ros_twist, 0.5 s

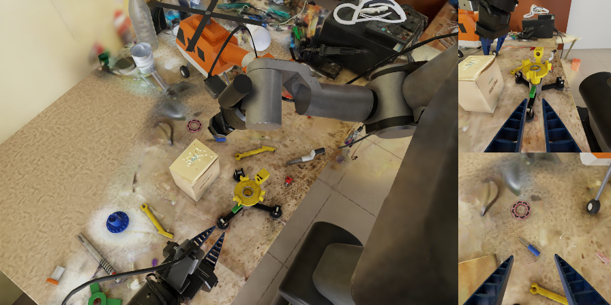R 415 -134 86, 45 -11 -89, -25 -97 0, 59. L 257 118 112, -1 -97 -26, -100 1 0, 21. Camera 156 215 733, 27 -40 -88, -82 -57 0

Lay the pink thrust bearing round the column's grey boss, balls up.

right_twist: {linear: {x: 0.155, y: 0.007, z: -0.089}, angular: {x: 0.00, y: 0.05, z: -0.30}}
right_gripper: {position: 0.060}
left_twist: {linear: {x: 0.000, y: 0.000, z: -0.001}, angular: {x: 0.00, y: 0.00, z: 0.00}}
left_gripper: {position: 0.020}
